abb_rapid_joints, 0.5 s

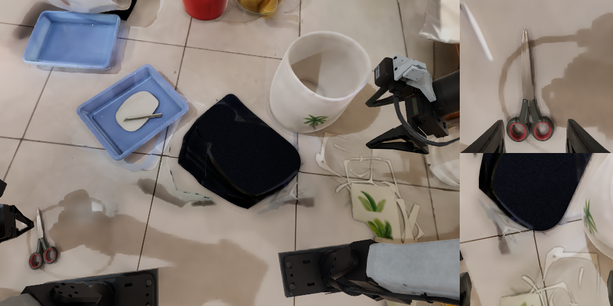R joints -33 101 82 -85 -25 -101, 263 -312 265, 4 46 -89, 91 -38 -15, 98. L joints 55 104 45 -31 0 40, 149 443 83, 0 0 -100, 26 -97 0, 45. Camera 115 -1 621, 30 -9 -95, -11 -99 6
T_ROB_R: MoveAbsJ [-32.5,100.6,81.8,-84.7,-24.6,-100.7], vmax, fine, tool0;
T_ROB_R: g_MoveTo 97.6;
T_ROB_L: MoveAbsJ [55.2,104.1,45.0,-31.2,0.0,40.4], vmax, fine, tool0;
T_ROB_L: g_MoveTo 44.9;

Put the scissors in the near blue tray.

T_ROB_R: g_MoveTo 98.2;
T_ROB_L: MoveAbsJ [56.0,103.8,44.0,-30.6,-0.3,41.3], vmax, fine, tool0;
T_ROB_L: g_MoveTo 45.3;
